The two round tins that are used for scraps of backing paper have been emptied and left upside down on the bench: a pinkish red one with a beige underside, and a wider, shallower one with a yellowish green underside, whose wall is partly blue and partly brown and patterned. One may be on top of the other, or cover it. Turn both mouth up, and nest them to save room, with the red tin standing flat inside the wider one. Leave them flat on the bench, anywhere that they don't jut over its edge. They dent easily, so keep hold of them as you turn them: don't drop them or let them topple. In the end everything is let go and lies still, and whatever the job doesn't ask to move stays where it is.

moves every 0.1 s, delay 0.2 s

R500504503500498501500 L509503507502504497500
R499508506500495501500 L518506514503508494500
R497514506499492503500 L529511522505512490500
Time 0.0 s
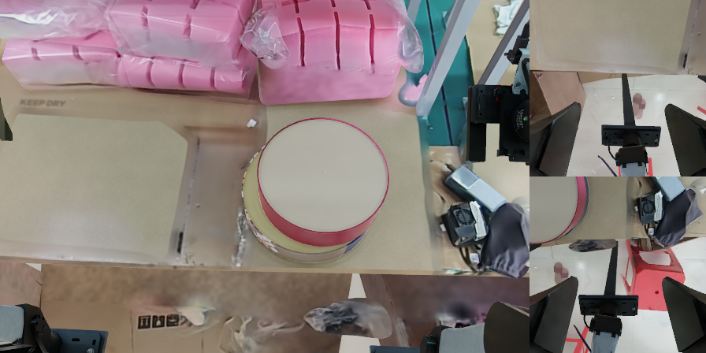C562 R587644340502589545600501494087 L391642355502587548600500495087

R495517507498489505500 L538512529507516488500
R495516506499489506500 L536510529508515488500
R495517508500487506500 L537510531509515487500
R494518509500486507500 L537511532509515487500
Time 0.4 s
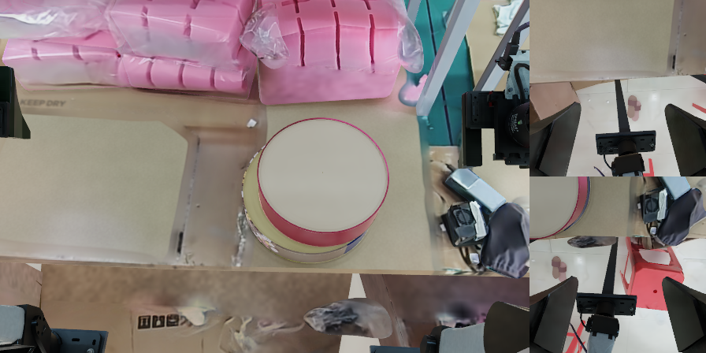C562 R587649340497591542600503500087 L399647360514586549599492485087

R493519510501485507500 L541513534509516486500
R493521511501485508500 L543514534509516486500
R492522511502484509500 L543514534510516486500
R492522512503484510500 L543514534510515486500
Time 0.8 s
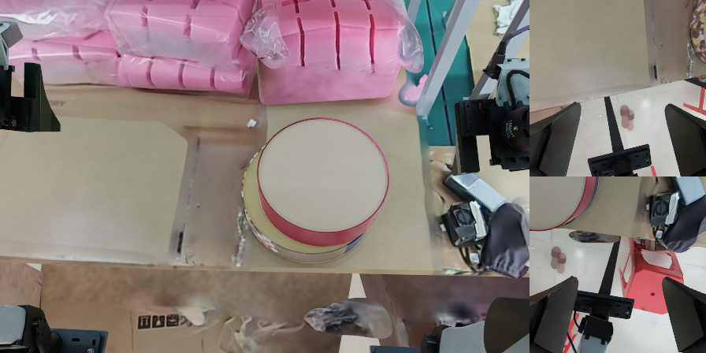C562 R586656342488592538599508511087 L409652368530581551594482472087

R493516510503487508500 L533508527509512488500
R492516510504486509500 L534508526509511488500
R491518510505485510500 L536510526509512487500
R491523510504484511500 L542514527510513486500
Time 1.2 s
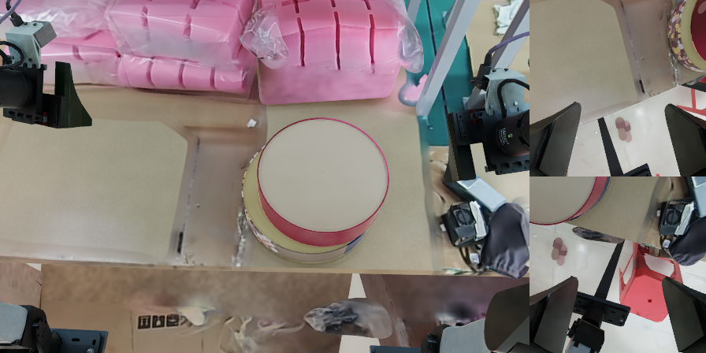C562 R585662343479591536597513521087 L418658374542575551589476462087

R492518509504487509500 L534511523508511488500
R491518510505487510500 L534510522508511487500
R490518509507486511500 L537509523510511486500
R489523509507485512500 L543514523510513485500
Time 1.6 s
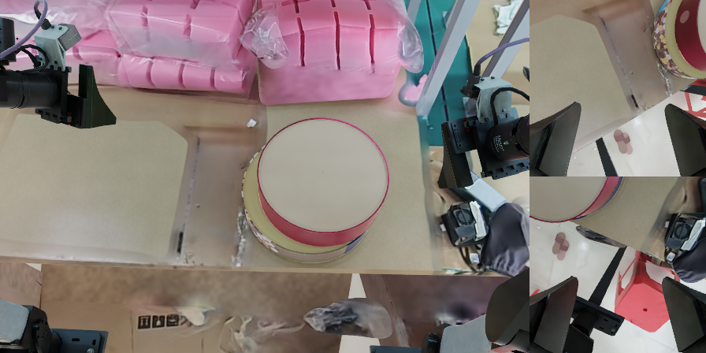C562 R584668345469589534593520532087 L427664380553569550583471452087

R491518508506488511500 L536512517508511488500
R490517509508488511500 L535511518508511488500
R490517510510487512500 L536510517510512487500
R488522509510486513500 L542515518511514486500
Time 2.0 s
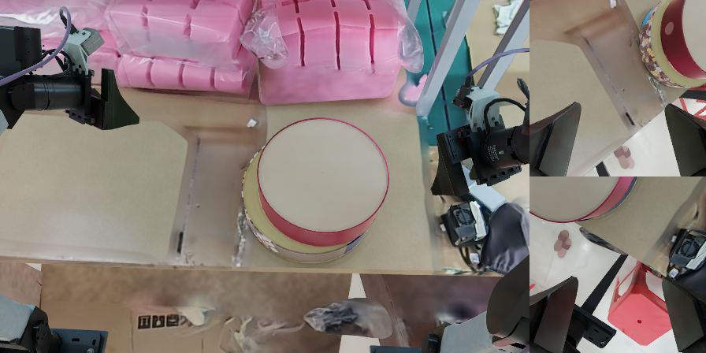C562 R582676347458584534586525544087 L436671385564560547574466442087

R489517508508488511500 L535512513508512488500
R489516508510489512500 L535512511509512488500
R489516508512488513500 L536510511511512487500
R488520507513488514500 L541516510511514486500
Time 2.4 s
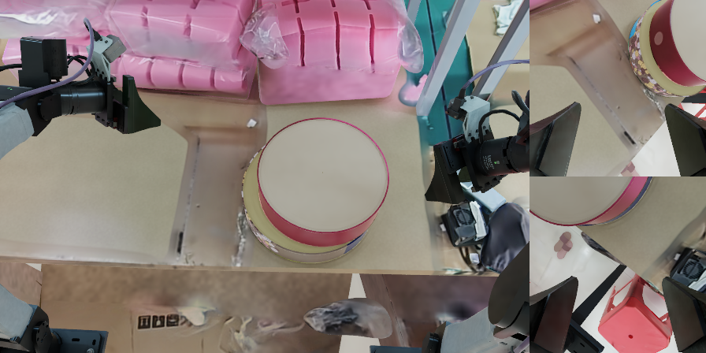C562 R581683348449580533580528553087 L445677389573552544566463435087

R489515506510490512500 L533512507508512488500
R488514507512490512500 L533512505509512488500
R487513508514490513500 L535510503512513487500
R486518507515490514500 L540515502513515487500
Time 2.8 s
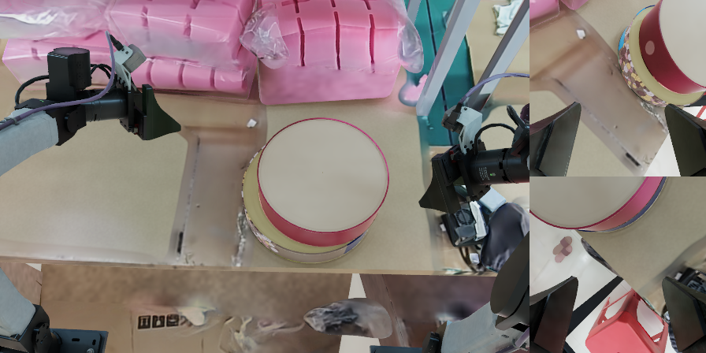C562 R579690349440572534571529564087 L455685391582542539555462426087

R486520506516490515500 L542521497512517487500
R486518507518490515500 L541521495513517486500
R487514508518491514500 L536516494514516487500
R485513508519491514500 L536514490516517486500
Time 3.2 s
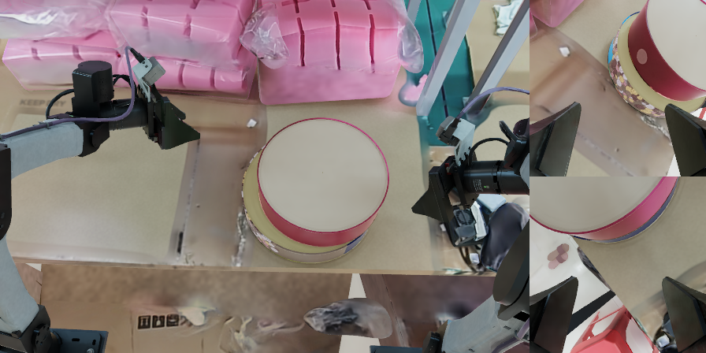C562 R577699350430562536562528573087 L466694391590531532542463417087

R484513508521492514500 L536513486517517486500
R486510506519493513500 L531510485515516488500
R486509507520494513500 L530512481516517488500
R486506508520494513500 L529511479517518488500
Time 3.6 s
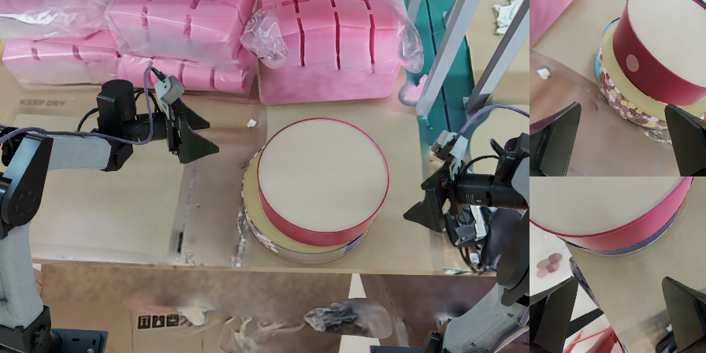C562 R574705351423552538555522581087 L474702389595520523528469409087

R487504506518495512500 L524509481515516489500
R487502506516496511500 L522507480514516491500
R487499505515496511500 L519500482515515491500
R487498505514497511500 L517497485515514491500
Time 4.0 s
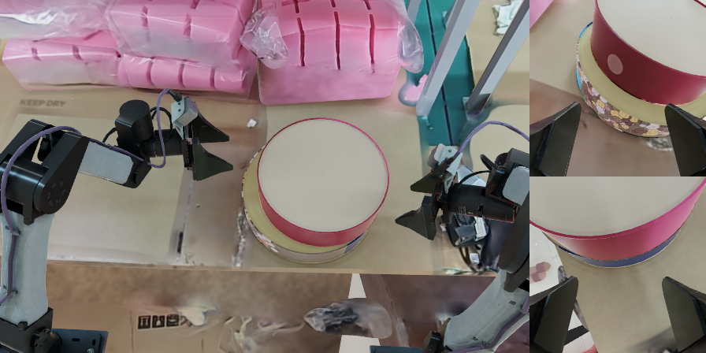C562 R571711352418540540548512587087 L483710383599509510512477403087

R487497503511497510500 L515498487513512492500
R487496502509497510500 L513498489511511494500
R489494503508497509500 L512497490510510495500
R488495502506497509500 L511497491510509496500
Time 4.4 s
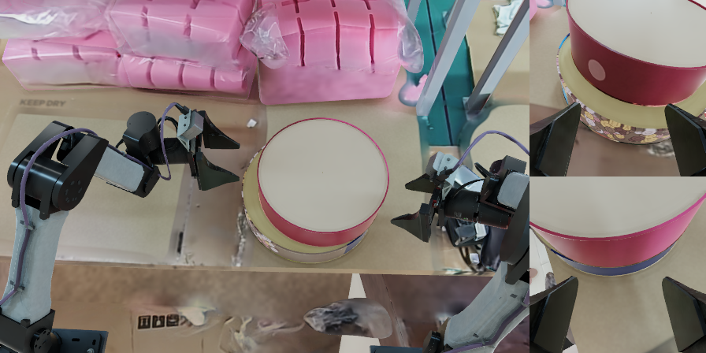C562 R569712353415534542545504589087 L487711379600502500500486401087

R488494501506498509500 L510499491509508496500
R487493501506498509500 L509502491508507496500
R486494500505497509500 L509503492508507497500
R487494499504497509500 L507502494506506497500
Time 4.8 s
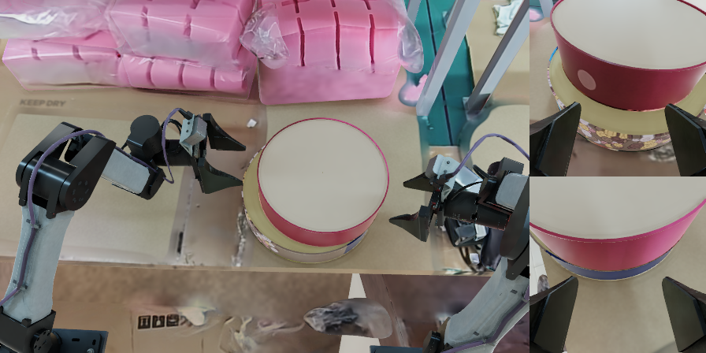C562 R569713354414530542544500590087 L489711376600499494494493400087

R488494499502498508500 L506500496505505498500
R490492499502499508500 L504499498504504498500
R491492499501499508500 L503500498503503499500
R490492498500499508500 L503501498503502499500
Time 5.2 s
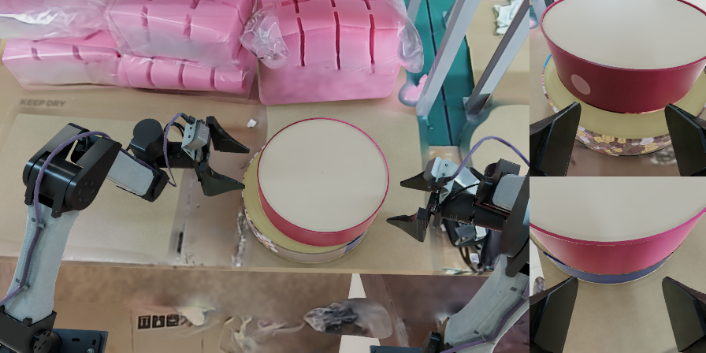C562 R568714355414528542543497590087 L490711375600498491491496400087

R491492497499499508500 L503501498502502499500
R491493497499499507500 L503501498
R494495496498500506500 L502501499
R496497497498500504500
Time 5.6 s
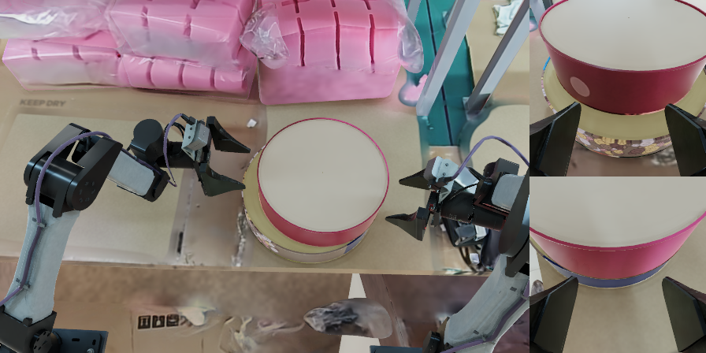C562 R566712355412525542542497591087 L491712375599497490490498401087

R497499496498500502500
R498501497
R499502497
hold
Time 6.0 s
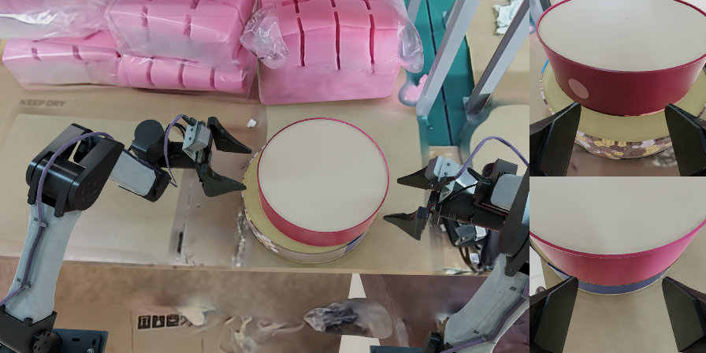C562 R566711355412522541542499591087 L491711375599497489489499401087

hold
hold
hold
hold
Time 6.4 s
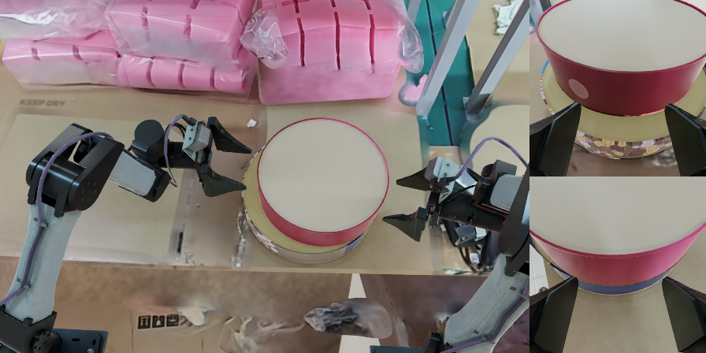C562 R565711354411522541542500591087 L491711375599497489489499401087

R491503499499502500500 L513502498500502500500
R481505498499503500500 L527504497499504499500
R480500501502502501500 L529503492499506499500
R489487515509501499500 L524503487498505500500
R497479523513500500500 L515500484498505501500
R492476517513496502500 L518498480499506501500
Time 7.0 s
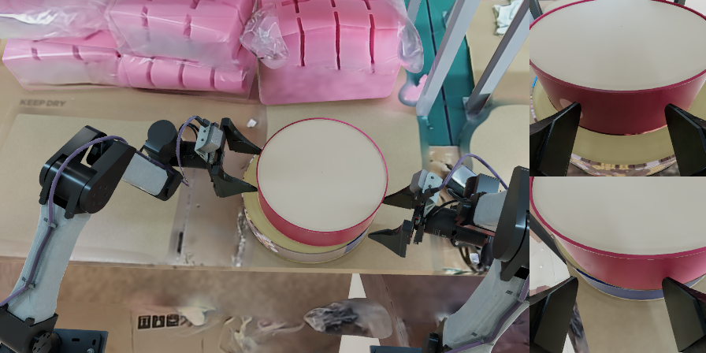C562 R558716348411522540543512589087 L498712373599496483483501401087

R487473512513494504500 L521496474500509500500
R484471509513492506500 L525496468500511500500
R484465510514492506500 L523490470501511500500
R484460510516492506500 L521483473502510499500
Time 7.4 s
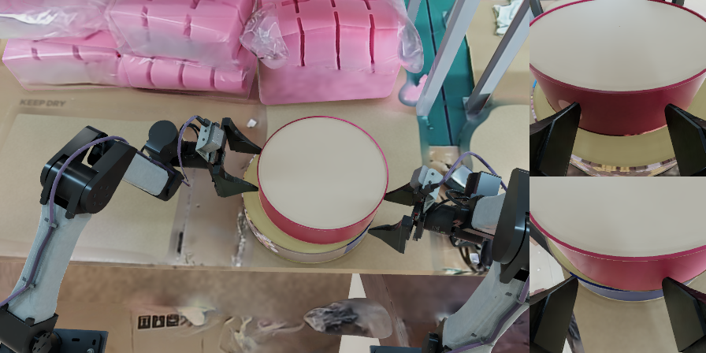C562 R558716349412522541544513589087 L498712374599496485485501401087

R482453510516492506500 L519478473501511499500
R480448509515491506500 L518472473501511499500
R478445507514491506500 L516464473499512498500
R476443505512490507500 L514456473499512498500
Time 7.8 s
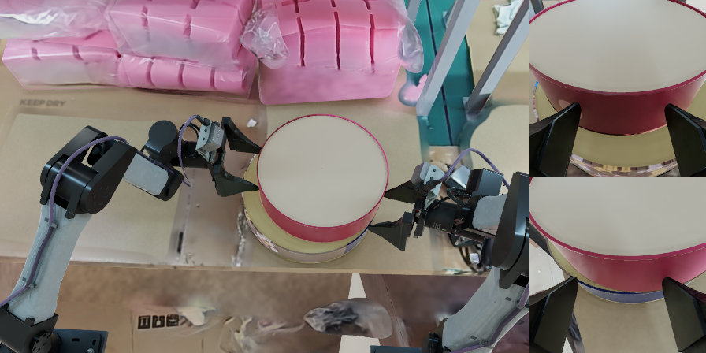C562 R558712350412522542545512588087 L498712375599495486486500401087

R474439504510490508500 L513444473498513498500
R473436503508490509500 L511434473498513498500
R470435502503490511500 L509431472495514499500
R468434502500489512500 L508435470491513501500
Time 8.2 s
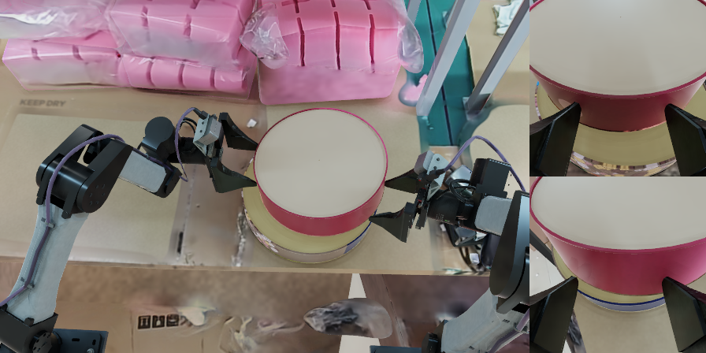C562 R556702352412520543546512588087 L496706376599494487486494401087

R468435502496489513500 L508443468486513503500
R469435502494490514500 L508449467482512505500
R469435501491490515500 L508454465478512506500
R470436500490491516500 L509456464475512507500
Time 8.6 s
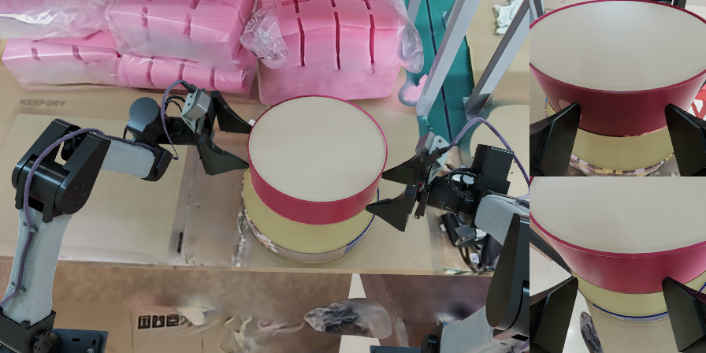C562 R553693353412520543546526584087 L493691378599492487486484402087

R472435504491491516500 L509458465473512507500
R475434505492492515500 L509459465471512507500
R478433509494493514500 L511460465470511507500
R480432511495493513500 L513458466470510507500
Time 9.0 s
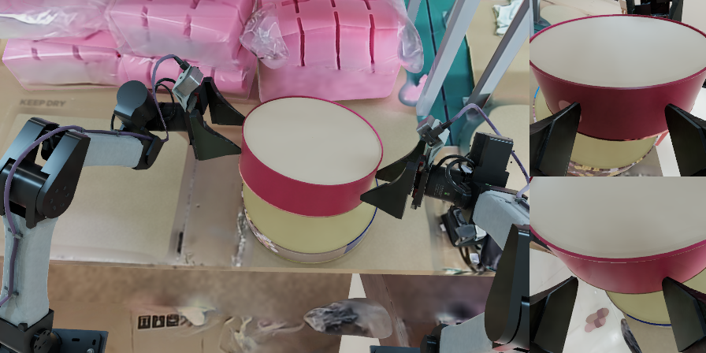C562 R549686352411518541544556570087 L490682379599493490488461409087

R482434512496494513500 L516457468471509507500
R483437512496494513500 L518456469471508506500
R485442512496495513500 L521457470471507506500
R487446513496495512500 L523459470470506506500
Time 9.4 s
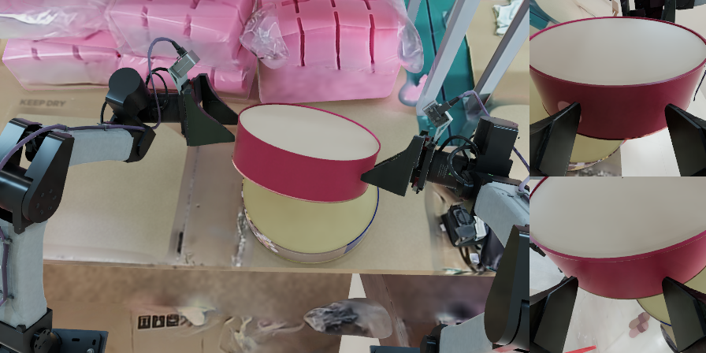C562 R549679355411516543540574554087 L488676379600495493491440421087

R490451515496495512500 L527462469470505505500
R493455517495495512500 L529465468470505505500
R497463517495496512500 L533469465470505505500
R499466517495496512500 L537472462471505505500
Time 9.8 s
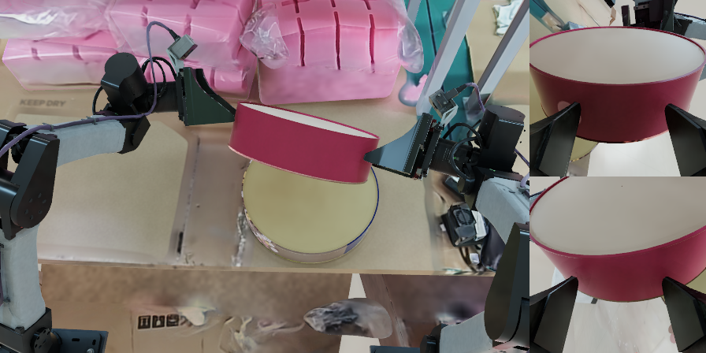C562 R549673359412513545530590532087 L488670383600498503501419441087

R502473517496497511500 L540475460472504505500
R504479518496498510500 L543477458474504505500
R504488518496498508500 L545482457475504505500
R504495518497498508500 L547485456477504505500
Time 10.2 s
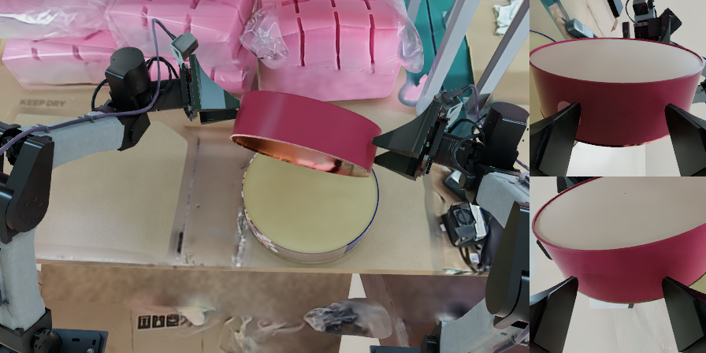C562 R552673363412510547518597513087 L490671386599505513510408462087

R503502517498497507500 L547488454479505504500
R503506516499497506500 L547489453481506503500
R502509514502497504500 L547487452486508501500
R501508513505497502500 L546485452489510499500
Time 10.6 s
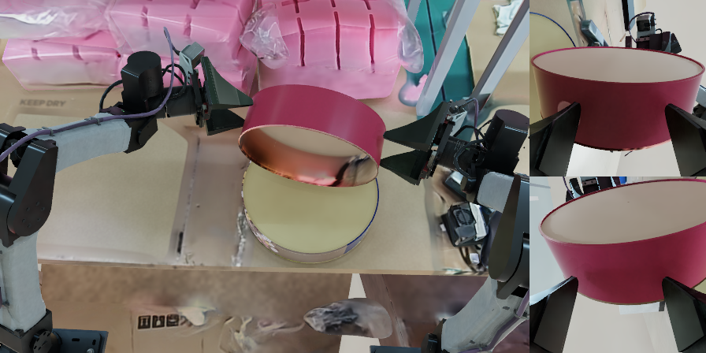C562 R557680367413509549507600495087 L494677387595518525522404485087

R497500511508497500500 L543480452493512496500
R495497509510496499500 L541481453494513495500
R494498508510496498500 L538488452495514496500
R494502508509496498500 L538491451495515496500
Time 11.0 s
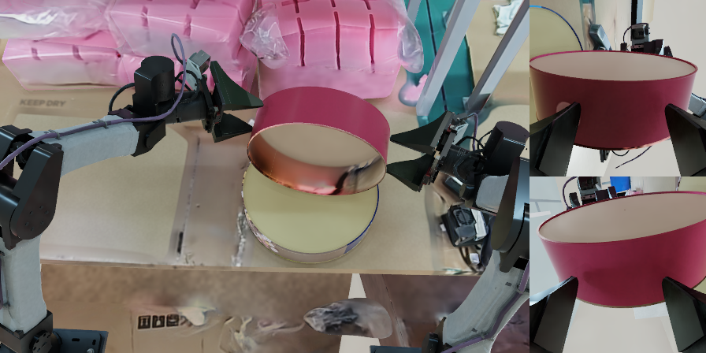C562 R562688370415508552501599487087 L497680388592525530527404496087

R494503508508497498500 L537496451495515497500
R493504509508499498500 L534501452495515498500
R492503510508499497500 L532506453495515499500
R493502510508500497500 L531511454494515499500
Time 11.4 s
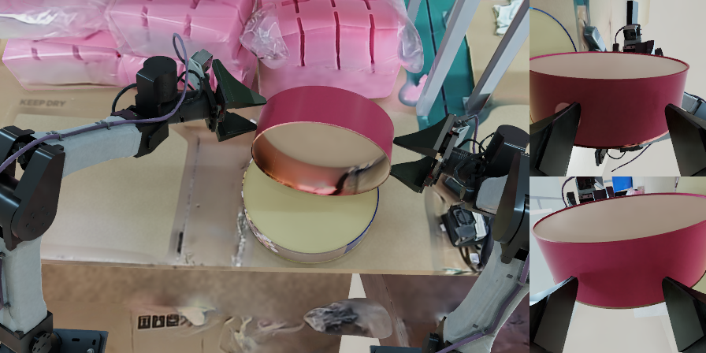C562 R563691370414506551500599488087 L499678387593522531525403496087

R493501510508500496500 L529514455494515500500
R493502510508501496500 L528518455493515500500
R494503510507501496500 L528520456493515500500
R494503510507501496500 L528520456493515500500
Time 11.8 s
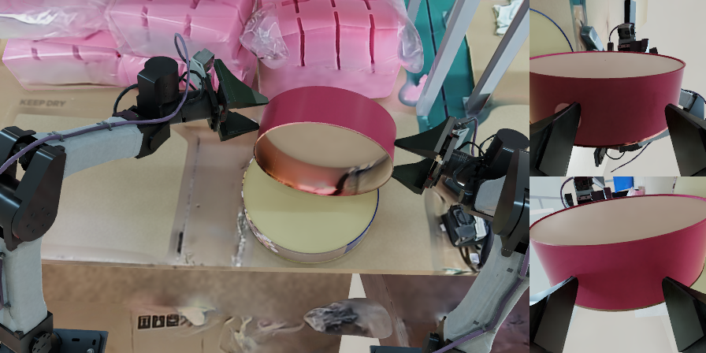C562 R564692370414505551499599489087 L500677387593521531524403495087

R493503511507502495500 L528520455493515500500
R493502511508502495500 L527521455493515501500
R493502512508502495500 L527521455493515501500
R493502512508502495500 L527521455493515501500
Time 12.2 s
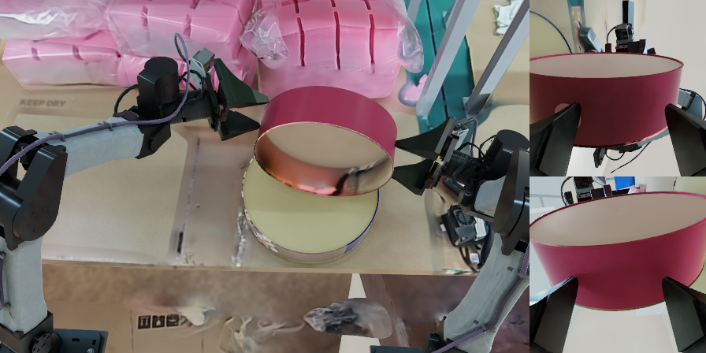C562 R564693369414504550498599488087 L500677387593520531523403494087

R493502512507502495500 L527521454492515501500
R493502512507503495500 L527521454492515501500
R493502512507503495500 L527521454492515501500
R493502512508504495500 L526519455493518499500
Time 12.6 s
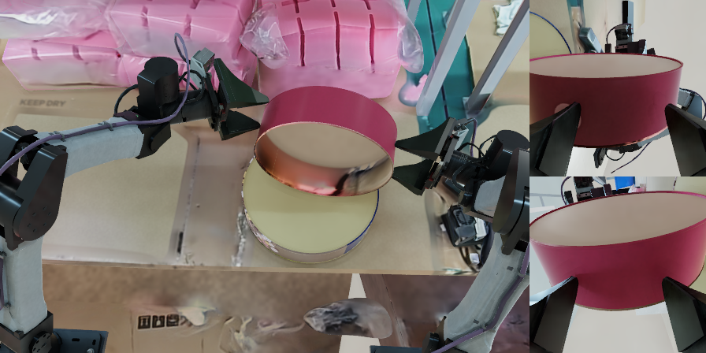C562 R564693369413504550498599489087 L500677387593520531522403494087

R493502513508505495500 L525516455495520497500
R493502512508506495500 L522518457495523495500
R493503511507508495500 L518520459495525494500
R493503510507510495500 L515520462497528493500
R493503510507512495500 L513521464499529492500
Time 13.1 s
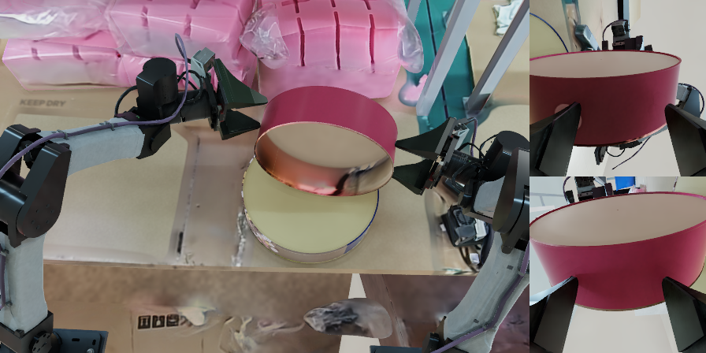C562 R564693369414504550498599490087 L500677387595515527518402491087

R492503510507513494500 L511521466502528493500
R492503510506514494500 L509521468504526493500
R491503510506514494500 L508521470506524494500
R490503510506513495500 L507521471508522495500
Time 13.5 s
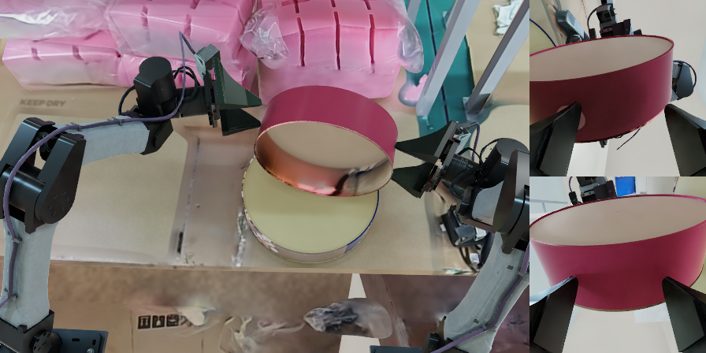C562 R564693369417504556498599490088 L499677387600502509504402481086

R490503510506511495500 L508520470510519495500
R491503510505509495500 L508519470511515496500
R490503510505507495500 L508519470512513496500
R490503510504506495500 L508519470513511497500
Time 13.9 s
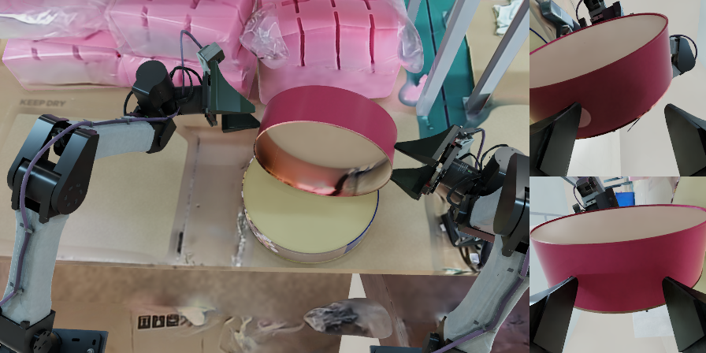C562 R564693369422504562498600491088 L497678385600493497493406468086

R490503510504506495500 L509518470514510497500
R490503509504506495500 L509519471515509497500
R490503509504506495500 L509519472516507497500
R490503508504506495500 L509519473516505498500
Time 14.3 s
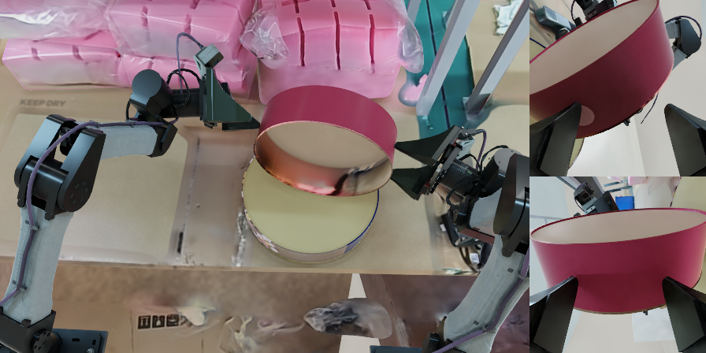C562 R564693369423504563498600491088 L496679384599489492487412455086

R490503509505505495500 L510519472516503499500
R490502508505505495500 L511518473517501499500
R491501508505504495500 L513514475517498499500
R491501507505504496500 L515506477517495499500
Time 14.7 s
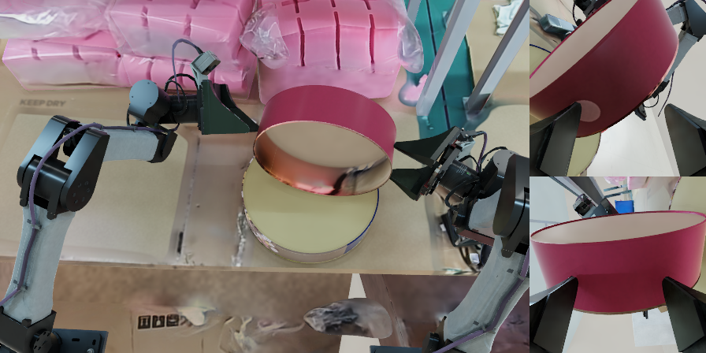C562 R564694370425505566498600491088 L495683380599487490484421441086

R492500506505503495500 L516499480517492500500
R492500505506503495500 L517491482517489500500
R492499504506503495500 L518487484516487501500
R492499504506503495500 L519486484514486503500
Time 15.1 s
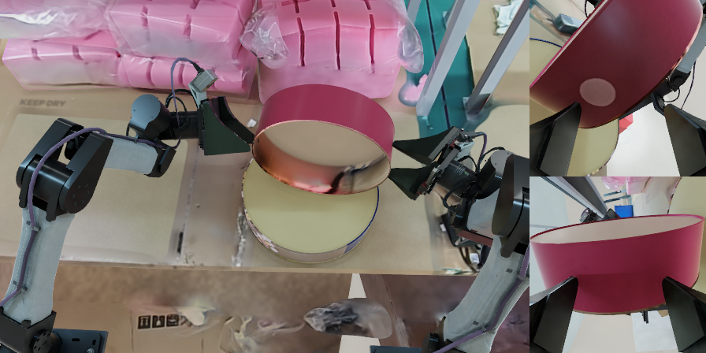C562 R564694370426505567498599490088 L495689377599489494488428431086

R492499503506502495500 L520486485513486504500
R492499503506502496500 L521486485512486505500
R492499503506502496500 L522486485512486505500
R491498503506502495500 L522486485511486505500
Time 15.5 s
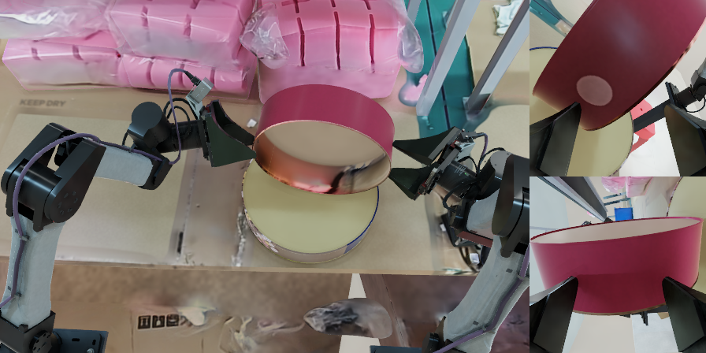C562 R564694370427506568498599490088 L497689376599493510504436423086

R491498503506502495500 L521487484511486506500
R491498502507501495500 L521487482510487507500
R491498502507501495500 L521488480509488507500
R490497502507501495500 L521488479508489507500
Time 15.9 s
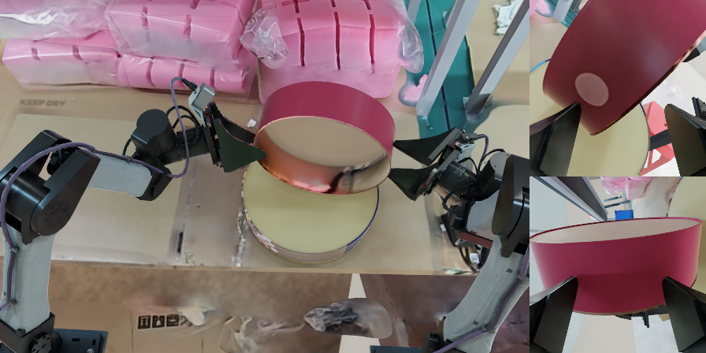C562 R564694371428506569498599489088 L499689377596498527521443421087

R490497502507501495500 L521488479508490507500
R490497502507501495500 L521488478507491507500
R490497502507501495500 L522487476506492506500
R490497502507501495500 L522487474506494506500
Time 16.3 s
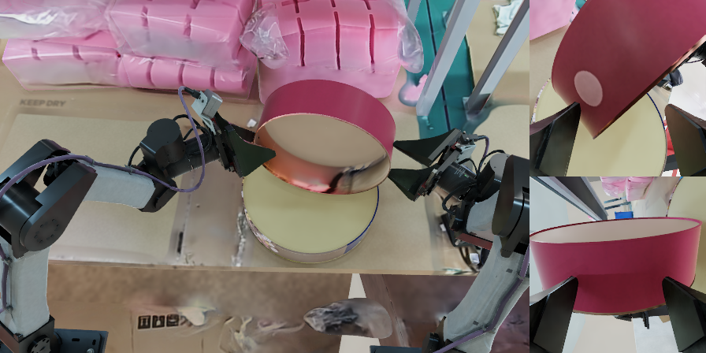C562 R565695370429506570498599489088 L502690378588504547543452424087

R490497502507500495500 L520487472504499504500
R490497502507500495500 L520486470504502503500
R490496502507500495500 L521485468503504502500
R490497502507500495500 L523484467503504501500
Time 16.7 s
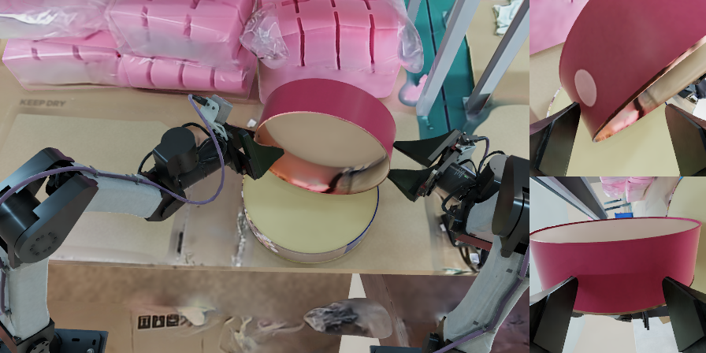C562 R565695370429506570498599489088 L503690379580507559556458429087

R490497502507500495500 L522483467502506500500
R491496502507500495500 L521483467502509499500
R491496503507500495500 L520482467501512498500
R490496503507500495500 L520481467501513497500
